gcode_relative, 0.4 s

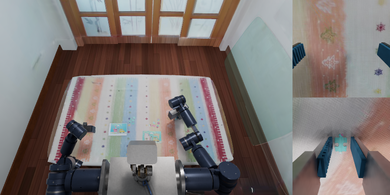R 535 -283 14, 0 0 -100, -46 89 0, 23. L 383 415 107, 26 -2 -97, -3 -100 2, 92. Camera -124 -4 1357, 55 -2 -84, -1 -100 1

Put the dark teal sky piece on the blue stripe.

T1 G91 G1 X-0.3 Y-0.1 Z-2.7 A0.0 B0.0 C0.0 S23.5
T2 G91 G1 X0.0 Y0.0 Z0.0 A0.0 B0.0 C0.0 S91.7
